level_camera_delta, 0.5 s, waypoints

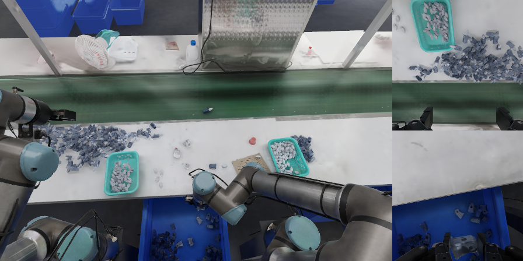R 30 997 247, 0 100 0, 99 0 -14, 40. L -467 618 450, -1 88 48, -100 1 -4, 87. Camera 1047, 1 84 55, 100 -1 0

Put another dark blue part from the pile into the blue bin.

R499501489500498500460 L500500500500500500501
